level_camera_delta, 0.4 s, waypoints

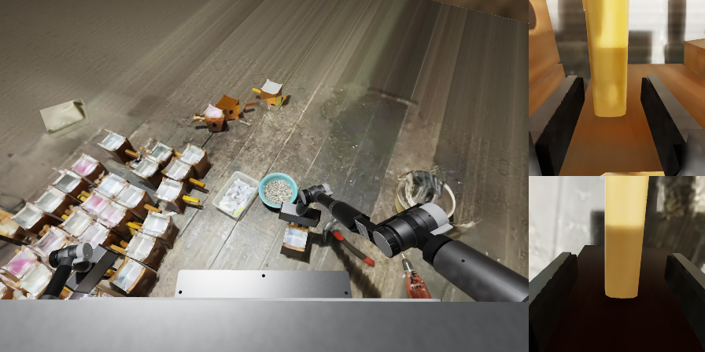R 137 1057 349, 0 100 1, 97 0 -25, 44. L -592 1042 145, 1 100 0, 47 0 88, 28. Base. Camera 1160, 0 87 49, 100 0 0

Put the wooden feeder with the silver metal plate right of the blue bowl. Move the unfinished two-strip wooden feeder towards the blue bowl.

R504513497499500500492 L500511500500500500493 B500500500
